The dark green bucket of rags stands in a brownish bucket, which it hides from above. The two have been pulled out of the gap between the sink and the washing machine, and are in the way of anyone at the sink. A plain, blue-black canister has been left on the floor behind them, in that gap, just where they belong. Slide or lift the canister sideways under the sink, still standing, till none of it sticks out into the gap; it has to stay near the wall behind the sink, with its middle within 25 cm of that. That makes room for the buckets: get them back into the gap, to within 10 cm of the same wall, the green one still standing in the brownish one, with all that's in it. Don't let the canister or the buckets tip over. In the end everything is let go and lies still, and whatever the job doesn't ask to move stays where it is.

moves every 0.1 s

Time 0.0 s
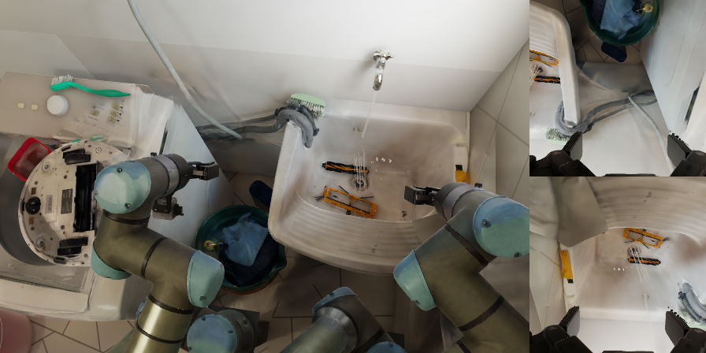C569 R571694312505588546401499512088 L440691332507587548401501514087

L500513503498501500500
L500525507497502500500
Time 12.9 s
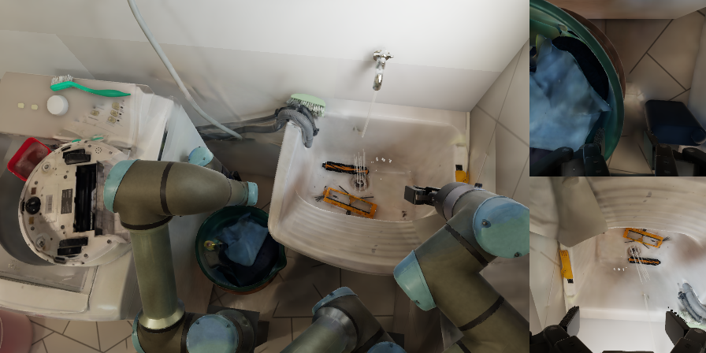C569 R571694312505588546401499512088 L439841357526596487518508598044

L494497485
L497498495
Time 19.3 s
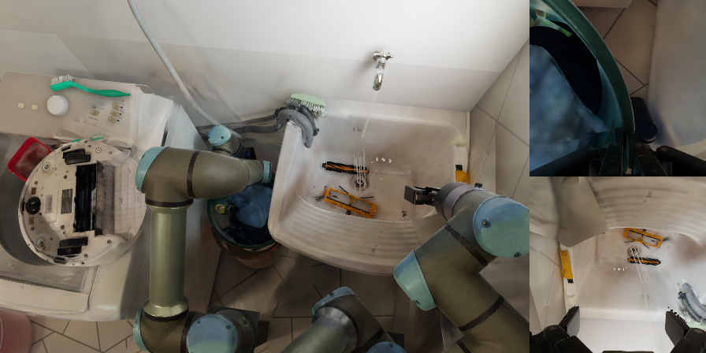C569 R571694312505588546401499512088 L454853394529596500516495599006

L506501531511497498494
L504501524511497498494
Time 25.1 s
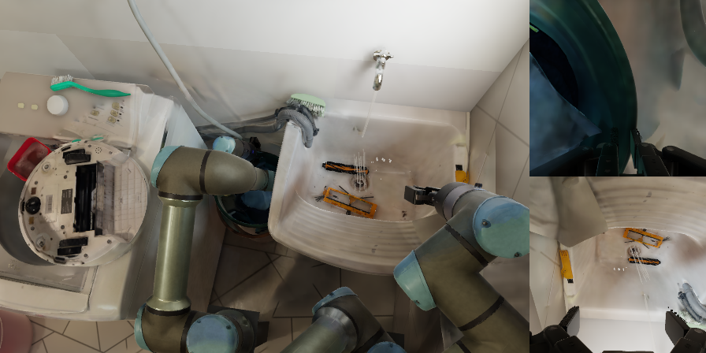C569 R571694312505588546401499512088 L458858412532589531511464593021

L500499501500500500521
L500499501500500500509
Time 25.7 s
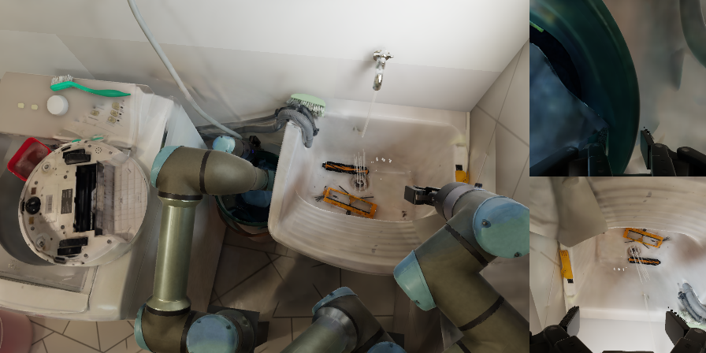C569 R571694312505588546401499512088 L458858412532589531511464593036

hold
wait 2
L496490497
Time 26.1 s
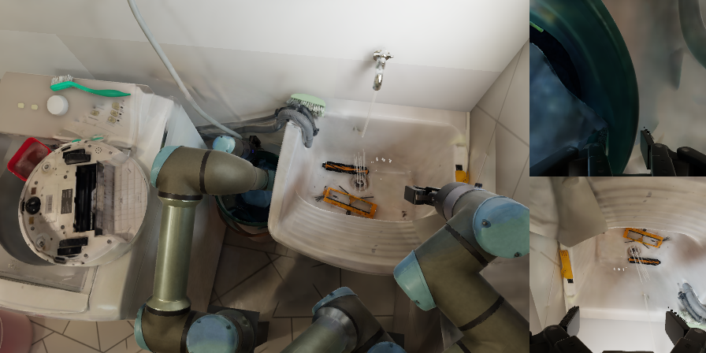C569 R571694312505588546401499512088 L458858412532589531511464593036

L493479493
L489471489
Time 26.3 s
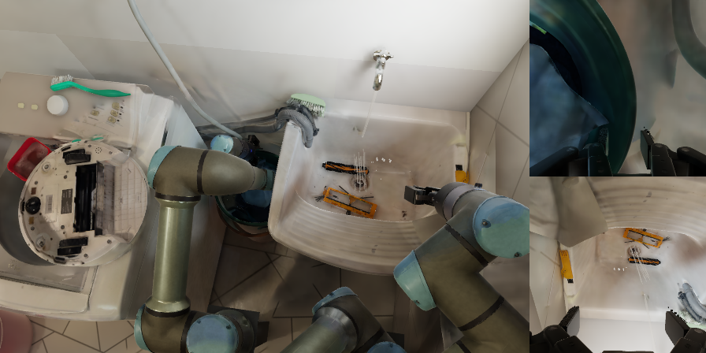C569 R571694312505588546401499512088 L457853411533589531511464593036

L489471488
L488467482
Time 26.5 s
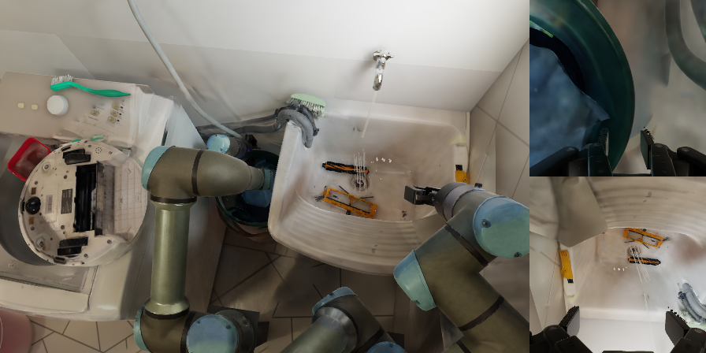C569 R571694312505588546401499512088 L455848409532589531511464593036

L488463477
L487459472
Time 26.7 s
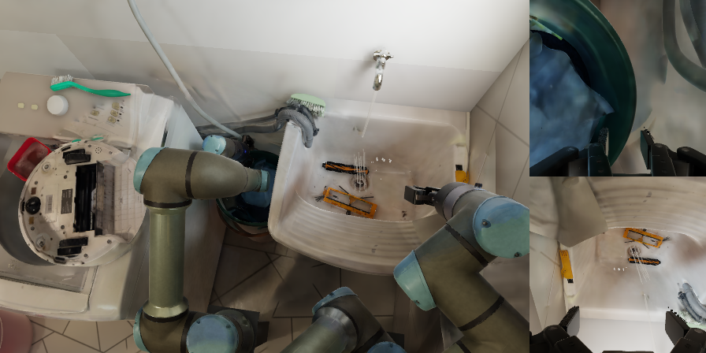C569 R571694312505588546401499512088 L454843405532589531511464593036

L487458471
L487457470
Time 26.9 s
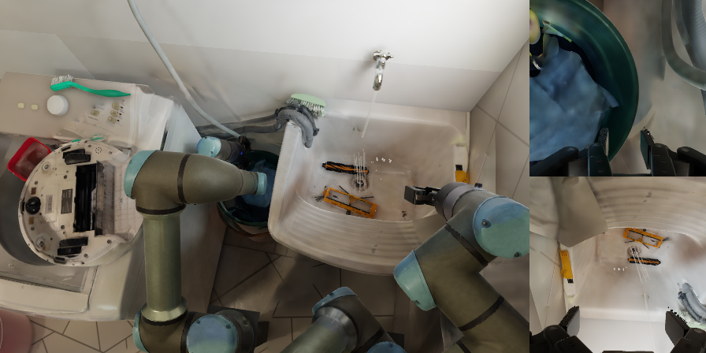C569 R571694312505588546401499512088 L451833399532589531511464593036

L487457470
L492474481
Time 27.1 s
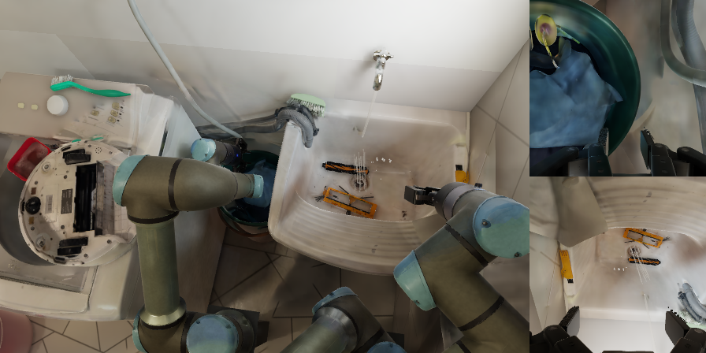C569 R571694312505588546401499512088 L449825394532589531511464593036

L496490492
hold
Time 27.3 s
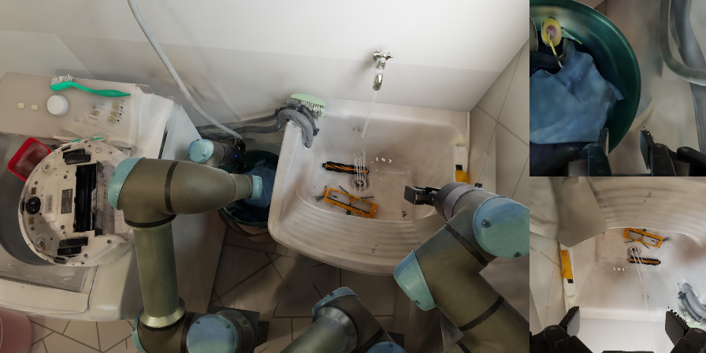C569 R571694312505588546401499512088 L448824393533589531511464593036

hold
hold
hold
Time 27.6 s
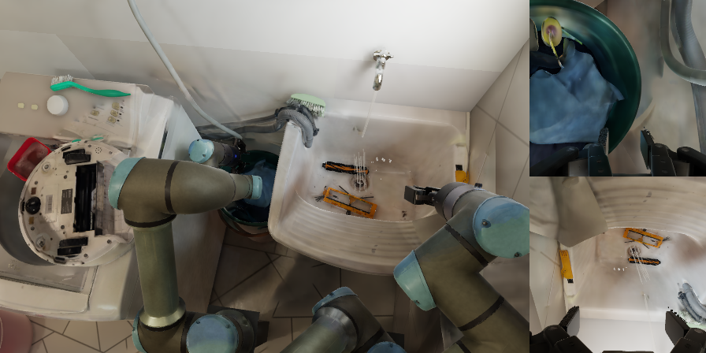C569 R571694312505588546401499512088 L448824393532589531511464593036

hold
hold
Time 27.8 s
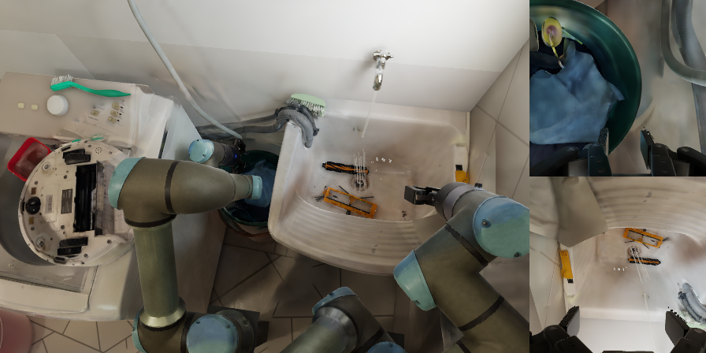C569 R571694312505588546401499512088 L448824393532589531511464593036

hold
hold
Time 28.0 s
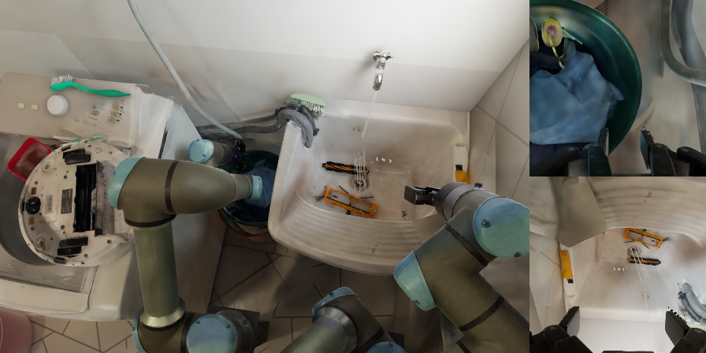C569 R571694312505588546401499512088 L448824393532589531511464593036

hold
hold
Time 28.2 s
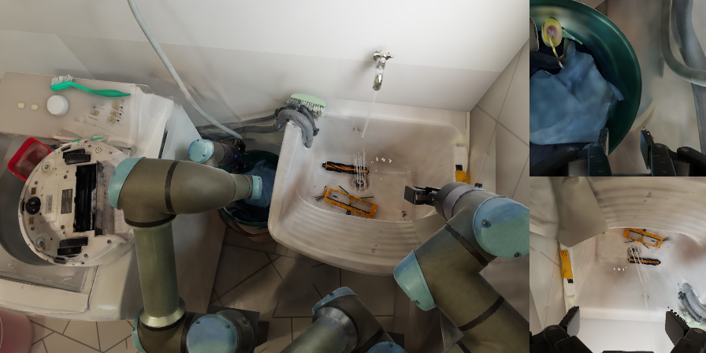C569 R571694312505588546401499512088 L448824393532589531511464593036

hold
hold
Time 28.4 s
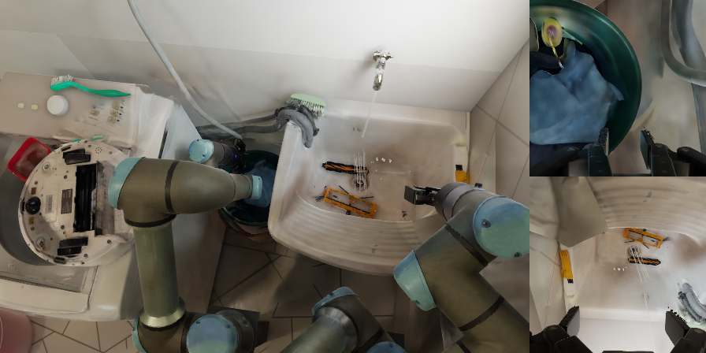C569 R571694312505588546401499512088 L448824393532589531511464593036

hold
hold
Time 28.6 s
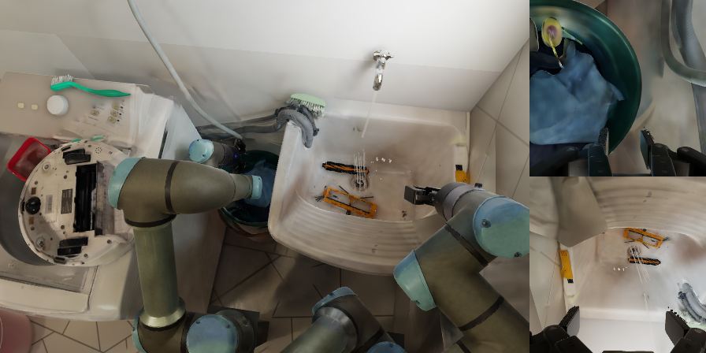C569 R571694312505588546401499512088 L448824393532589531511464593036

hold
hold
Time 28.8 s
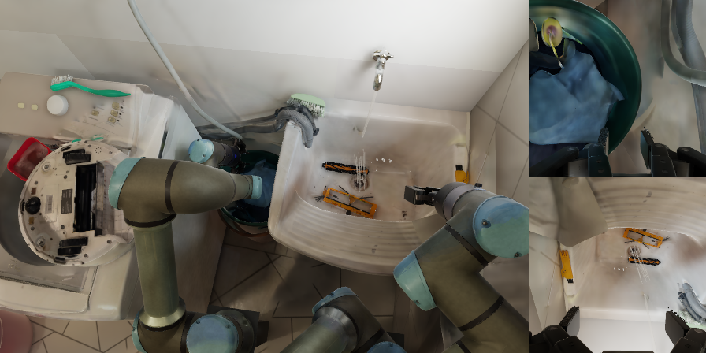C569 R571694312505588546401499512088 L448824393532589531511464593036

done
